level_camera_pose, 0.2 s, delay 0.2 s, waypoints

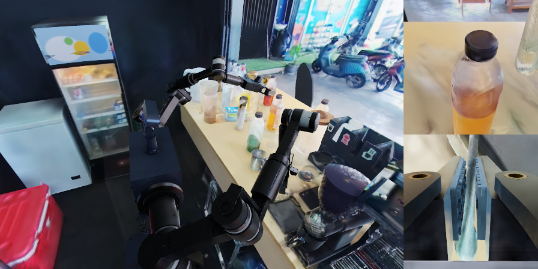R 340 700 579, 16 98 -6, -36 0 -93, 6. L 384 480 1098, 88 35 33, 35 0 -94, 83. Base. Camera 753, 0 58 81, 100 0 0
R585675395516598494464500407006 L596620524588535533535500406083 B500500500

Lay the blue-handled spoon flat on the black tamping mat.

R590675372516599493458501409000 L596620524588536532534499406084
